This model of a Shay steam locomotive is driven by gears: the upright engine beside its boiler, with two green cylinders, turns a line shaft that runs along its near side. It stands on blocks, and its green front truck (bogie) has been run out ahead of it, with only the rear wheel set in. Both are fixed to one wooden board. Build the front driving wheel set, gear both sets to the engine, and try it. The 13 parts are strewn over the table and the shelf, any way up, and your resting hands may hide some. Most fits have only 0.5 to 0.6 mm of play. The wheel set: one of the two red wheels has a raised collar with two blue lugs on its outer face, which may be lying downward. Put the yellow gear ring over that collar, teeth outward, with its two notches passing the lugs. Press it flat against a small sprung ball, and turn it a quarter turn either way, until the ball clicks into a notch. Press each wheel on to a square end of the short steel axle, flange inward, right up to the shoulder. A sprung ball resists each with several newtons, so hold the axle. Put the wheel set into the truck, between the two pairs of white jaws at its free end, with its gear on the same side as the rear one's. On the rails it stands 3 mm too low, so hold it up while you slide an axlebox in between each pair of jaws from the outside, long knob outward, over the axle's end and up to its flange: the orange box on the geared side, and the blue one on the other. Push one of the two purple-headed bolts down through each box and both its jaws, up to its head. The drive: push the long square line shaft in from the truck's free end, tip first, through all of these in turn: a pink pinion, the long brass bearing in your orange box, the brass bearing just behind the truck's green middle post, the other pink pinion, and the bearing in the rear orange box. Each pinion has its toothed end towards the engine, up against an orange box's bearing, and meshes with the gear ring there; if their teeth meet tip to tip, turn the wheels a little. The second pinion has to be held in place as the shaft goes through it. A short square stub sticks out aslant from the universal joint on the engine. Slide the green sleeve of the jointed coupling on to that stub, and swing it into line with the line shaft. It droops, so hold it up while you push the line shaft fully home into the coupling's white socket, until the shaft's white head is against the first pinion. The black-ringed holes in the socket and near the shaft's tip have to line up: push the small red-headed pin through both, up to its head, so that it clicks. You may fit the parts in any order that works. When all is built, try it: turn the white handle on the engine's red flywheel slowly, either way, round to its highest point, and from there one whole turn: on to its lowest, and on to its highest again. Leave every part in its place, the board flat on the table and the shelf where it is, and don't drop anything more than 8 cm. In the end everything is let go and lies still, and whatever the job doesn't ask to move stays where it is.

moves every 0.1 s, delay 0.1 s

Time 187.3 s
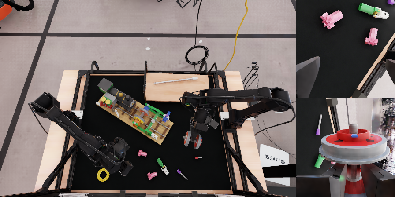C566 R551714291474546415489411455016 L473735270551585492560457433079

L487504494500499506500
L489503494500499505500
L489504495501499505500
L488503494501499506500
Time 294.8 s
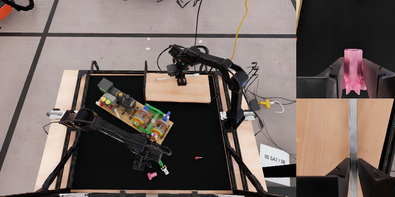C566 R541743394483598505487493599009 L492753283507600498476499403020

R502499484500503502492 L505492507505503496490
R501498484500503502492 L505493507505503497490
R502497486500503503492 L506492507505503497490
R501499491 L503495504504502498490
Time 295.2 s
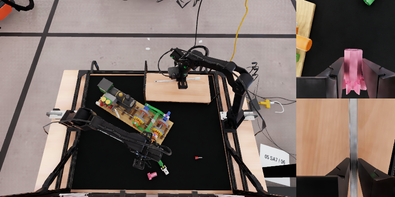C566 R541742388480598506491492599009 L494750285512599503473507404020

R501499491499502502492 L502497502503501498490
R501499487499502502492 L503496500503502498490
R502499485499503502492 L503496501504502498490
R502499485499503502492 L504496501504502497490
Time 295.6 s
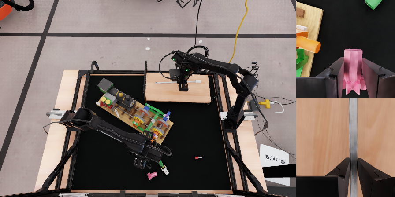C566 R542741383477597506495493600009 L496747286515598508470513405020

R503499485499503502492 L504497501504502497490
R502499484499503503492 L504497501503502498490
R502498485499503503492 L504495501503502497490
R501499487499502502492 L503497502503502498490
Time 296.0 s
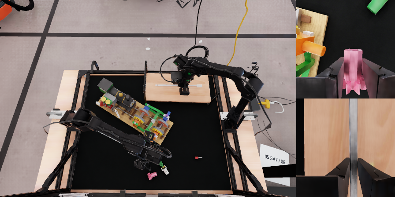C566 R543741378474596506499494600009 L498746287519597512468518407020

R502499487499502502492 L503498500504502498490
R502499486499502503492 L504497499504502498490
R502500485498503503492 L503498498504502498490
R502499485498503502492 L504498499503502497490
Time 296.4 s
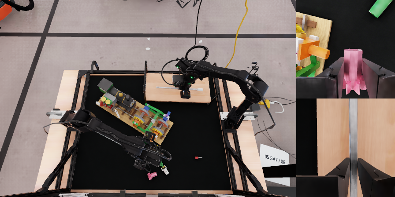C566 R544740372471596505502495600009 L499745286523596516466524409020

R502499485498503502492 L503498499503502498490
R502500485498503502492 L504498499504502498490
R502499485498503503492 L504498498504502497490
R502499486499502503492 L503499499504502498490
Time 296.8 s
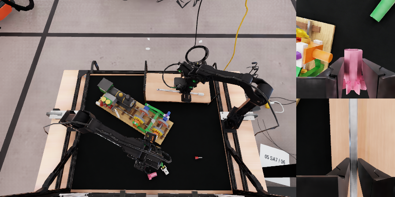C566 R544739366468595504507498600009 L501744286527594520465529411020

R502500486499502502492 L503499499503502498490
R502500485498502502492 L504499498503502498490
R502500486497503503492 L504500498504502498490
R502500485497502503492 L504499498504502497490
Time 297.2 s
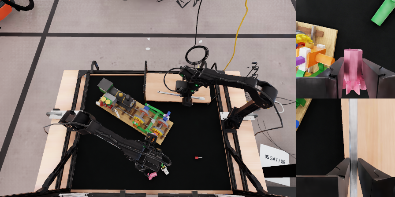C566 R545739361465594503510500600009 L502744285530592524463534413020

R502500484497502503492 L504500499504502497490
R502500484498502502492 L504501499504502498490
R502500485498503502492 L504500498504502498490
R502500486498502502492 L504499498503501498490
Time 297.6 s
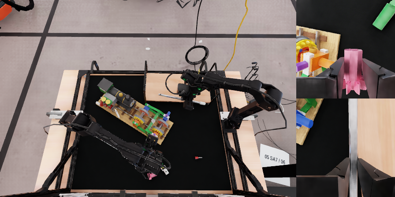C566 R546739355462593501513504599009 L504743285534590527462540416020

R502500486497502502492 L504500499503501498490
R502501486497502502492 L504501499503502498490
R502501485497502502492 L504502500504502497490
R502501485497502503492 L504501500504502497490
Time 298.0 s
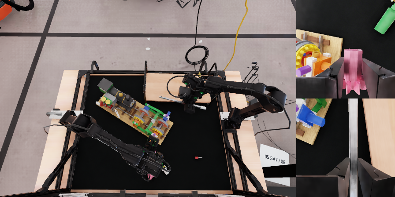C566 R546739350460592500515507599009 L505743284537588530462544419020

R502501485497502503492 L505502501504502498490
R502501484497502502492 L505501500504502498490
R502500485497502502492 L504501500504502498490
R502500486497502502492 L504501499503502498490
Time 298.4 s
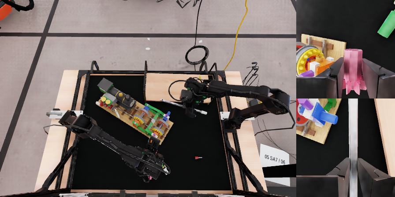C566 R547739343457590497518512598009 L507743284542584534461550423020

R503501486496502502492 L504501500503502498490
R503501485496502502492 L504503503504502498490
R502502485496502501492 L505503504504502497490
R502501485496502501492 L505504503504502497490
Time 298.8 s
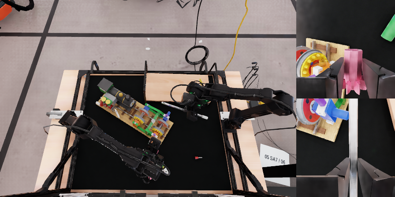C566 R548739338454589494521517596009 L509744285545581536461555426020

R502501485496502502492 L505503503503502498490
R503502485496502502492 L504502504504502498490
R502502484496502502492 L504503503504502498490
R502501486497502501492 L504502504504502498490
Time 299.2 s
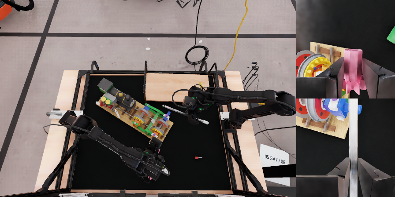C566 R549740332452587491523523595009 L511745286549578539461560430020

R502501486496501501492 L504502504503502498490
R502501486496501501492 L504503507503501498490
R503502485496502501492 L505504508503501498490
R502502484496502502492 L505504508503501498490
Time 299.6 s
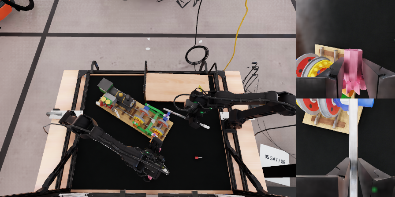C566 R550740326451586487524528593009 L513746288552575541461564434020

R502502485496502502492 L505504508503501498490
R502502485496502501492 L505504508503502498490
R502502485496502501492 L504503507503502498490
R502502487496501501492 L504504507503501499490
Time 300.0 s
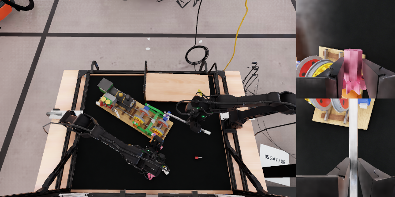C566 R551741320448584484526533591009 L515748291556572542461567437020

R503502487496501501492 L503502506
R502502486495501501492 L503502505501501499490
R502503485495501500492 L502503505
R503503485495502500492 L503502505501501499490
